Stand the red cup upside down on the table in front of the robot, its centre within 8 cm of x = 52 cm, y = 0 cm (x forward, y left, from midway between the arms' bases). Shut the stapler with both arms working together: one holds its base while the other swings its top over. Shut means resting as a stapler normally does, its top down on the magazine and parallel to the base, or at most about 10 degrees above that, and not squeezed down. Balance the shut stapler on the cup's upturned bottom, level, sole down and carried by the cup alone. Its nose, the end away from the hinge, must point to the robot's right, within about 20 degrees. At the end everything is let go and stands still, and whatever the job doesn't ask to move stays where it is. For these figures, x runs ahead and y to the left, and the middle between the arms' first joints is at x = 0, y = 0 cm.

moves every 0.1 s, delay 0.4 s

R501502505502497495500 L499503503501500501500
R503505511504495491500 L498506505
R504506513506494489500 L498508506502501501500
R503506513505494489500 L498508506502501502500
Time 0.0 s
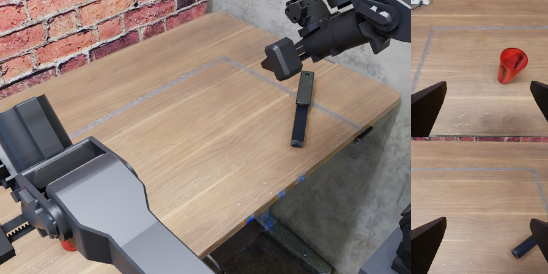C539 R533606437448563557574500567085 L442610351449566556573499568086

R503505513505494489500 L499508506502501502500
R504504514505494489500 L499508506502501502500
R504505514505493489500 L499507506
R504506513504493489500 L498508506502501501500
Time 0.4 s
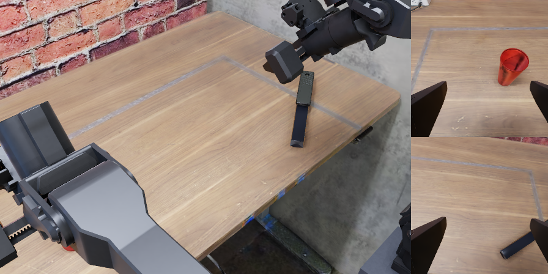C539 R535608440451566557569489572085 L441613353449564557574499568086

R503506513504493489500 L499508506502501502500
R502503508503496493500 L499505503
R502504508503496493500 L499505503
R504505511503494492500 L499506504502501501500
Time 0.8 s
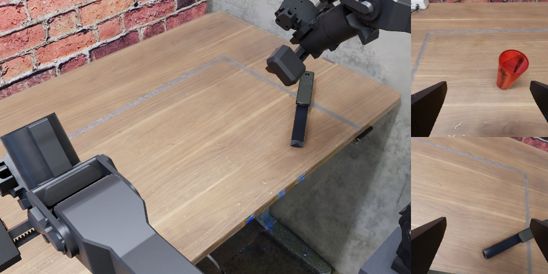C539 R536610446456570557559475577085 L441616355448562559575499567086

R505506514504493490500 L499507506502501502500
R503503509503495493500 L500505504
R502503508502495493495 L500505504501501501500
R503505510502494492495 L499507505502501501500
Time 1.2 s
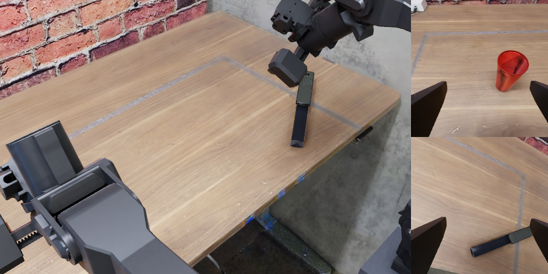C539 R537612449459572556552467579085 L441618356448560560575499566086

R505507513503493489500 L499508505
R503505509502495493500 L500505503501500501500
R504503509502495493500 L500505504502500501500
R504504511502494492500 L500506505502501502500
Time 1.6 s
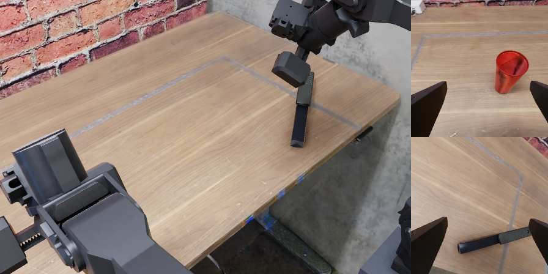C539 R538615453463575556539458582080 L440621358447558562576499565086

R505507513503493490500 L500508505502501502500
R503504509502495493500 L500506504
R503504509501495493500 L499506503501500501500
R504505511502493492500 L500506504502501501500
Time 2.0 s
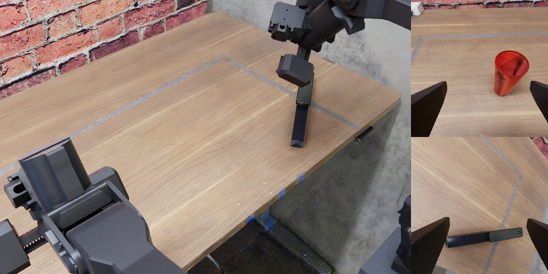C539 R540617457467577555527452584078 L440623360447555564576499565086

R506507513502492491500 L500508504
R504505509502494493500 L500506504501501501500
R504504509501494493500 L500506503501501502500
R505506511501493492500 L500507504502501502500
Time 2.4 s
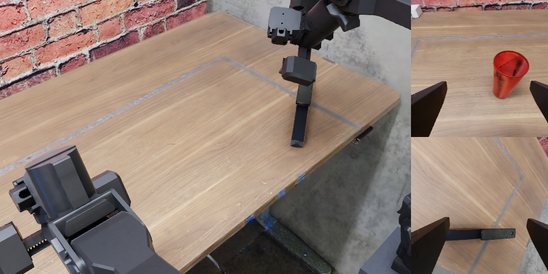C539 R541620461471579553514449585078 L440626361446553565577499564086

R506507513501492491500 L501508505
R504505509501494493500 L500505504502500501500
R504505509501494493496 L500505503
R505507510501493492500 L500506503502501501500
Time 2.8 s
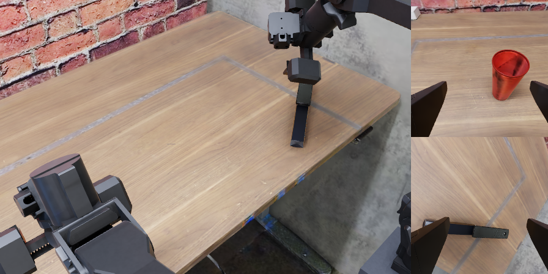C539 R543622465474581552503447584078 L440628363446551567577499563086

R506507512501492491500 L500507504502501501500
R505505510501494493500 L501506504
R505505509501494494500 L501506504502501502500
R506507510500493493500 L500507503502501502500
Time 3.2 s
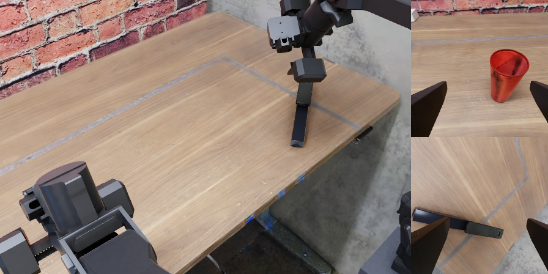C539 R545625469478584550487446583075 L440631364445548568578500563086

R506507512500492492500 L501508504502501502500
R504506510500493493500 L501506503
R505507509500493493500 L501505503502501501500
R506506510500493493500 L500506503
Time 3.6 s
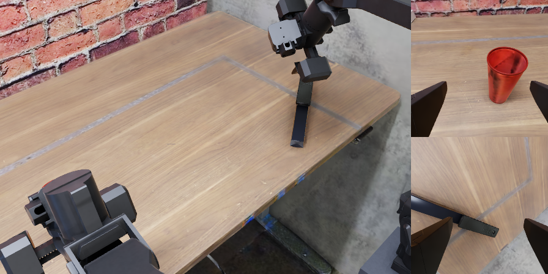C539 R547628473481585549473448581072 L441634366445546570579499562086

R507507511500492492500 L501508504502501501500
R506507509500493493500 L501506504
R505506509500492494500 L501507503502501502500
R506508510499492494500 L501506503502501502500
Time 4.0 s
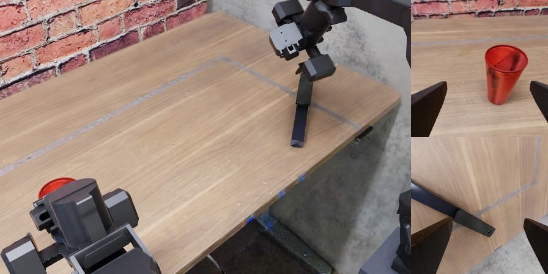C539 R549632477484587546460452578072 L441637367445543572579499561086

R507508511499491493500 L502508503502501501500
R506507509499493494500 L502506503
R506507508499493494500 L501506503502500501500
R507508509499492494500 L501506503502501502500
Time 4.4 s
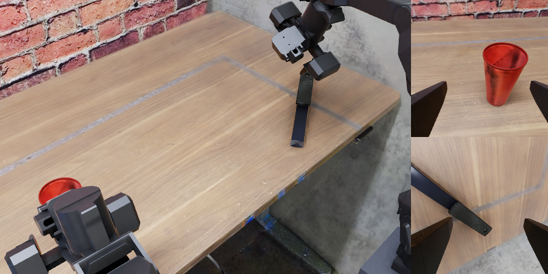C539 R551635481488589544448456573072 L441640368445540573580499560086

R507509509499491494500 L501507503502501502500
R506508509499491495500 L501507503
R506508509499492495496 L502506503502501501500
R507509509498492494500 L502506502502501502500
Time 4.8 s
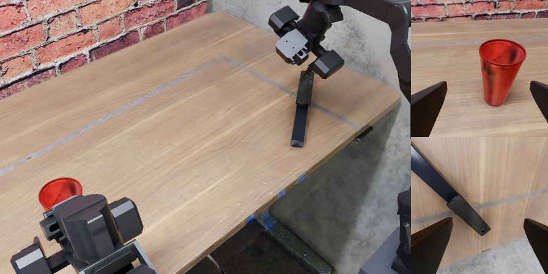C539 R554638484490591541437463568072 L442643369445538575581499559086

R507509508498492494500 L502507502502501502500
R507509509499491494500 L501508503502501501500
R504505506500495497500 L501504502
R504505506499495497500 L501503501502500501500
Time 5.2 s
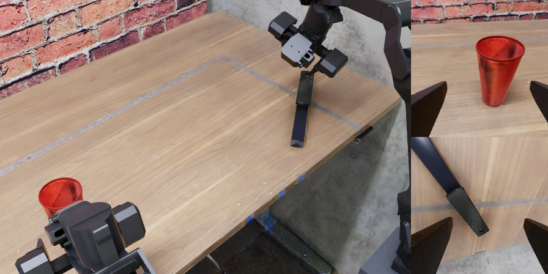C539 R556642487492592538428468561072 L443645370446536576581499559086

R505507507499494496500 L502505502
R506509509499492494500 L502506503502501501500
R506510509498492494500 L501507502
R506507507499495496500 L501504502502500501500
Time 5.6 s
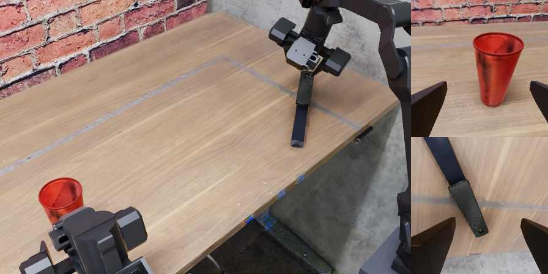C539 R559646490494593535419475553066 L443648371446532577582499558086

R505507506499495497500 L501504502502501501500
R505510507499494496500 L502505502
R506511508499493495500 L501505501501500501500
R506509508499494495500 L503505502502501502500
